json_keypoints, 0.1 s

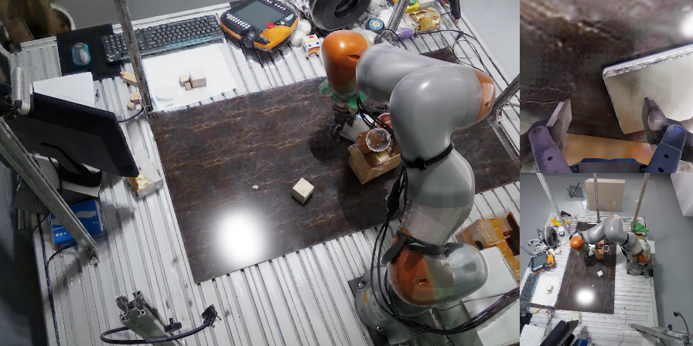R 566 -89 39, -14 -16 -98, 46 -88 8, 71. Camera -88 536 1349, 40 -20 -89, -32 -94 7
{"arm": {"points": [582.8, -69.7, 156.0, 544.7, -49.0, 35.3, 586.9, -129.1, 42.3]}}

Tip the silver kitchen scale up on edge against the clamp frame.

{"arm": {"points": [578.1, -78.6, 156.6, 545.3, -60.6, 33.9, 591.6, -137.6, 43.6]}}
